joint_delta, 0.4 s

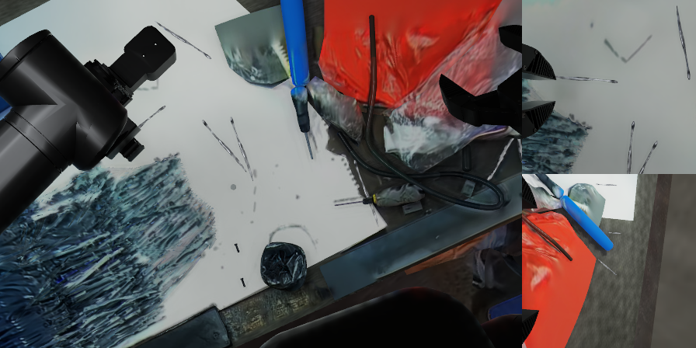R joints 24 -15 -30 -153 -7 70 38, 374 -335 183, 79 21 -57, 27 -96 1, 94. L joints -80 28 -89 -91 52 79 -22, 478 111 63, 6 -7 -100, -92 -38 -3, 23. Camera 141 44 1071, 21 -9 -97, -39 -92 0

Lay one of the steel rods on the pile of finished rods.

L457436412597478449425499
